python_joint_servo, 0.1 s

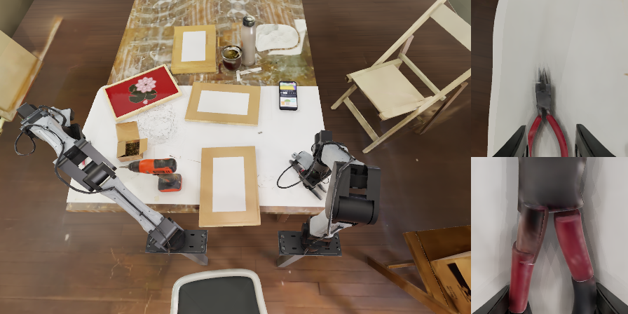R joints -8 89 43 -45 0 -47, 226 -262 13, 0 -1 -100, 63 -78 0, 54. L joints 53 140 132 -63 15 35, 367 643 95, 40 9 -91, 26 -97 1, 34. Camera -148 2 933, 46 3 -89, 2 -100 -2
right.servo_j([-0.135, 1.548, 0.757, -0.782, 0.006, -0.817])
right.gripper.move(0.054)
left.servo_j([0.927, 2.445, 2.302, -1.099, 0.264, 0.618])
left.gripper.move(0.034)

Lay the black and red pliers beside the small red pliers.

right.servo_j([-0.136, 1.547, 0.770, -0.804, 0.002, -0.818])
right.gripper.move(0.014)
left.servo_j([0.927, 2.445, 2.302, -1.097, 0.264, 0.618])
left.gripper.move(0.033)
